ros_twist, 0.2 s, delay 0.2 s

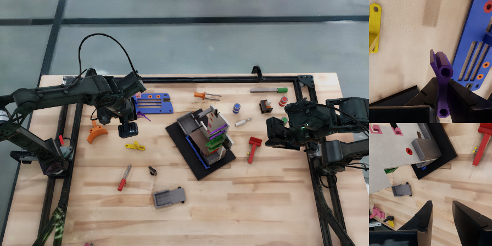R 9 -236 219, 2 58 -82, -3 -82 -58, 19. L 165 194 112, 19 -21 -96, 97 17 16, 8. Camera -310 11 1041, 43 1 -90, 0 -100 -1

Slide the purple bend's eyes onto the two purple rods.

right_twist: {linear: {x: 0.000, y: 0.000, z: 0.000}, angular: {x: 0.00, y: 0.00, z: 0.00}}
right_gripper: {position: 0.020}
left_twist: {linear: {x: 0.005, y: -0.042, z: 0.017}, angular: {x: -0.03, y: -0.25, z: -0.35}}
left_gripper: {position: 0.000}
